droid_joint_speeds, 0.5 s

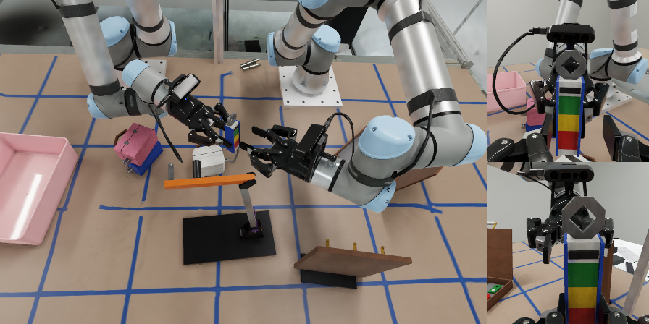R joints 98 -67 134 -235 -44 -10, 472 27 273, 56 81 -17, 82 -57 0, 31. L joints -86 -122 -73 -151 39 168, 492 71 309, -56 -82 -15, -82 57 1, 52. Camera 866 12 838, -50 7 -86, 3 100 6

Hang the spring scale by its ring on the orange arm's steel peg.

[0.12, -0.17, 0.06, 0.08, -0.63, 0.15, 1.00, 0.34, 0.58, -0.55, 0.95, 0.50, -0.57, 0.42]
